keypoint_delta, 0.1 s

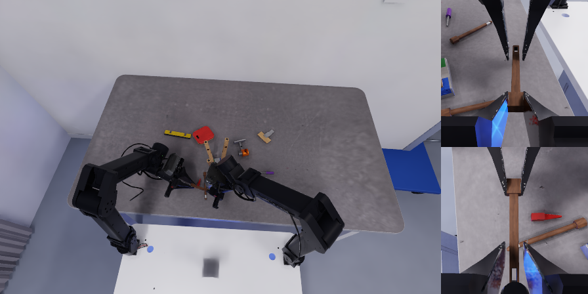R -42 886 324, -62 78 10, 27 9 96, 17. L -112 888 342, 84 47 -27, -25 -10 -96, 15. Camera 973, 0 86 50, 100 0 0

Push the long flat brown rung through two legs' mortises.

R505493499498500495500501504 L500500500504502514496499486
